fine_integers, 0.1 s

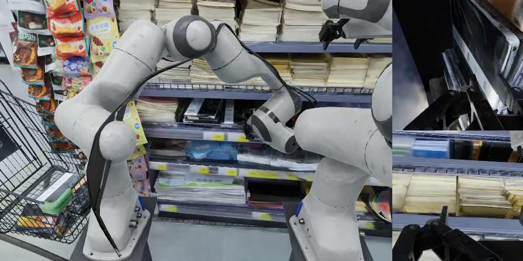R 352 -367 420, 51 -2 -86, 0 100 -2, 88. L 493 -94 56, 86 42 -29, -34 4 -94, 28. Camera -527 -11 732, 81 10 -58, 9 -100 -5
35219,-36662,41995,-65,26022,-239,8751,49337,-9412,5630,-15297,11567,-6350,2804

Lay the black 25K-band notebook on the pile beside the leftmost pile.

35218,-36664,41994,-65,26022,-240,8760,45576,-9376,6044,-15289,11673,-6343,4018
